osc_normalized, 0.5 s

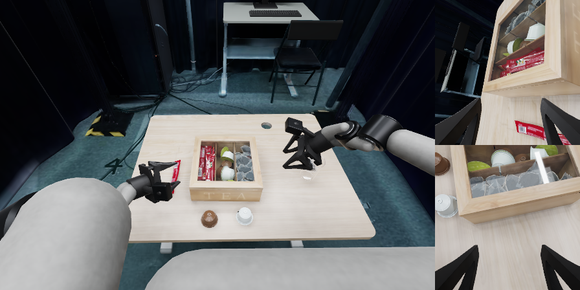R 493 -153 151, 13 62 -77, 97 -22 -1, 61. L 453 189 131, 61 -73 -31, -55 -11 -83, 58. Base. Camera 64 62 653, 70 0 -72, -1 -100 0

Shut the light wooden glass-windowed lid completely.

[0.000, 0.000, 0.000, 0.000, 0.000, 0.000, -0.39, 0.001, 0.011, 0.017, -0.006, -0.006, 0.003, -0.28, 0.000, 0.000, 0.000]
